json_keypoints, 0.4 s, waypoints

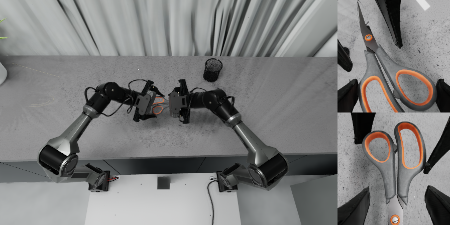R 259 -40 186, 33 63 -70, 86 11 51, 60. L 251 20 178, 11 -74 -66, -77 36 -53, 85. Camera -153 -30 887, 46 0 -89, 0 -100 0
{"right": {"points": [219.1, -116.4, 269.7, 224.8, -44.8, 165.5, 293.2, -36.0, 206.0]}, "left": {"points": [237.7, 108.9, 257.6, 210.5, 38.6, 150.6, 290.9, 1.0, 205.9]}}

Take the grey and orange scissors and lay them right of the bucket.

{"right": {"points": [219.1, -116.3, 269.7, 250.2, -41.4, 180.6, 267.9, -39.2, 191.1]}, "left": {"points": [237.3, 109.4, 258.0, 225.4, 31.8, 161.8, 274.6, 8.7, 195.7]}}
